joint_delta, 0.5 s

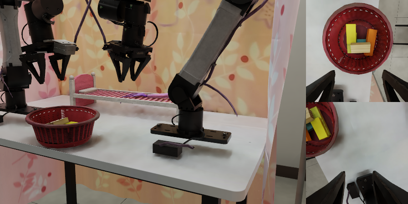R joints 91 60 54 -72 4 21, 8 -124 175, 7 20 -98, 94 -34 0, 41. L joints -113 80 67 -66 -5 -23, -95 54 174, 0 -21 -98, -100 0 0, 70. Camera -689 -517 269, 89 40 -20, 41 -91 1

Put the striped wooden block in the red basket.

R500500500500500500499 L502487507481500503501
